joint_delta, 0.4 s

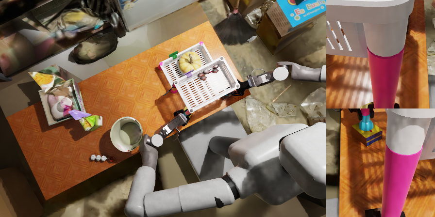R joints 56 68 -108 -102 42 -18 21, 299 -95 67, 15 86 -48, 99 -17 0, 20. L joints -62 73 115 -100 -44 -25 -26, 298 158 67, 17 -86 -48, -98 -19 -1, 21. Camera 280 312 1258, 8 -4 -100, -46 -89 0

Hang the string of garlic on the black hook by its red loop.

R499498499501497498500524 L502499501504501496501523
